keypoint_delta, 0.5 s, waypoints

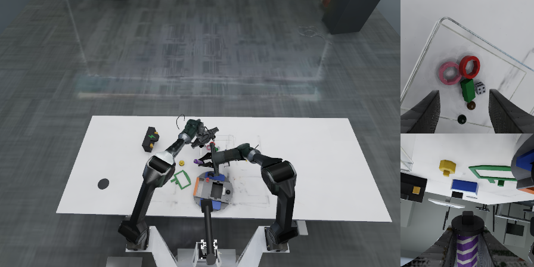R -13 951 429, -89 45 -4, 13 18 -98, 19. L 24 983 563, 30 94 17, 82 -35 46, 46. Camera 1059, -2 85 53, 100 2 0

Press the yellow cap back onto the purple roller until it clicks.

R500500500502503481498497519 L470482486484512487483500502
